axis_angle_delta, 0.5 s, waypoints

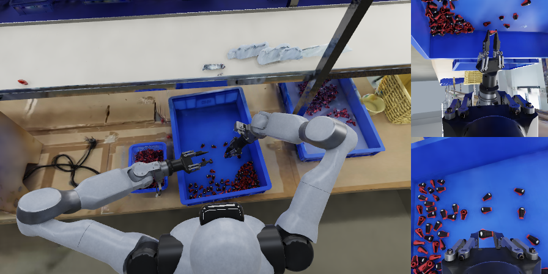R 468 -99 82, -7 50 -86, 98 -11 -14, 26. L 397 0 247, 29 -93 -24, 95 30 0, 41. Camera -35 32 1252, 47 -3 -88, -9 -100 -2

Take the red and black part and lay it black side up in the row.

right position: 0.2 0.9 -4.8; rotation: -0.49 -0.64 0.59 11.6; gripper: 1.9
left position: 0.0 0.0 0.0; gripper: 4.2
